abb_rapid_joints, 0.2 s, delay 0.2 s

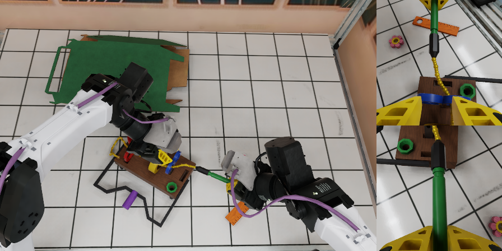R joints 24 58 37 -36 -24 -34, 208 -150 123, 30 56 -78, 89 -45 2, 11. L joints -31 114 92 -62 48 84, 276 -4 149, -32 -67 -66, -89 46 -3, 28. Camera 1 -4 859, 44 -5 -90, -3 -100 5
T_ROB_R: MoveAbsJ [24.2,58.4,36.9,-36.3,-24.0,-34.3], vmax, fine, tool0;
T_ROB_R: g_MoveTo 10.8;
T_ROB_L: MoveAbsJ [-31.0,113.7,92.3,-62.4,48.1,84.1], vmax, fine, tool0;
T_ROB_L: g_MoveTo 27.7;

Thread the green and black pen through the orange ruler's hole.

T_ROB_R: MoveAbsJ [11.1,66.4,49.4,-54.8,-30.6,-57.7], vmax, fine, tool0;
T_ROB_R: g_MoveTo 0.0;
T_ROB_L: MoveAbsJ [-38.5,108.6,83.2,-37.0,49.4,59.2], vmax, fine, tool0;
T_ROB_L: g_MoveTo 28.0;
